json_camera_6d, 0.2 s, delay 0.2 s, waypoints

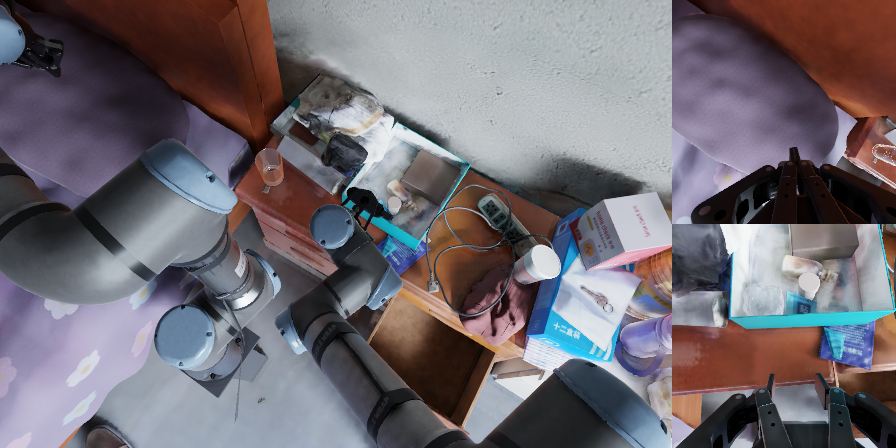R 38 34 1048, 15 10 98, 81 56 -18, 52. L -563 -309 885, 1 15 99, 100 -6 0, 0. Camera 1072, 0 -37 -93
{"right": {"position": [0.038, 0.034, 1.048], "rotation": [0.571, -0.821, -0.001, 0.807, 0.561, -0.183], "gripper": 0.052}, "left": {"position": [-0.563, -0.309, 0.885], "rotation": [-0.058, -0.987, 0.149, 0.998, -0.060, -0.005], "gripper": 0.000}}

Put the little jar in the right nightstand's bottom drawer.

{"right": {"position": [0.134, -0.065, 1.054], "rotation": [0.540, -0.825, 0.166, 0.838, 0.508, -0.200], "gripper": 0.052}, "left": {"position": [-0.563, -0.309, 0.885], "rotation": [-0.057, -0.987, 0.151, 0.998, -0.059, -0.005], "gripper": 0.000}}
